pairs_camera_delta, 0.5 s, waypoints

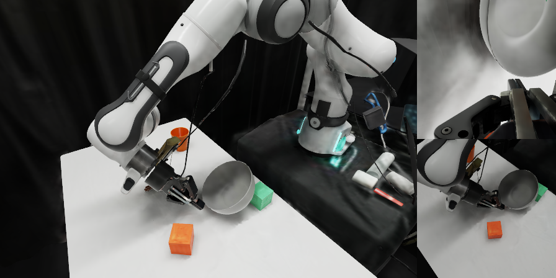R -25 185 598, 78 61 14, 55 -56 -62, 1. Camera 554, -2 -83 -56

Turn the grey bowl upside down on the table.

position x=+2 y=-87 z=+75 rotation rx=-3.2 ry=+7.5 rz=+36.8 grip=+30
